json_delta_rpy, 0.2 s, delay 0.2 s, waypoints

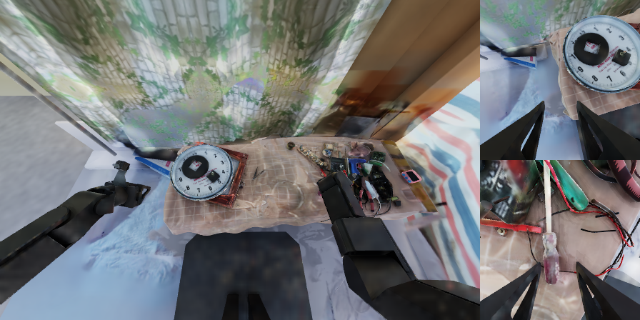R 442 -383 27, 8 -24 -97, -92 -39 2, 54. L 411 376 170, 55 -11 -83, -19 -98 1, 51. Base. Camera 217 24 700, 51 -1 -86, 0 -100 1

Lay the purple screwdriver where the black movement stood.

{"right": {"position": {"x": 1.5, "y": -0.3, "z": -3.6}, "rotation": {"roll": -0.1, "pitch": -0.4, "yaw": 0.2}, "grip": 0.55}, "left": {"position": {"x": -0.3, "y": -0.1, "z": -0.9}, "rotation": {"roll": 0.3, "pitch": 0.2, "yaw": -0.1}, "grip": 0.52}}
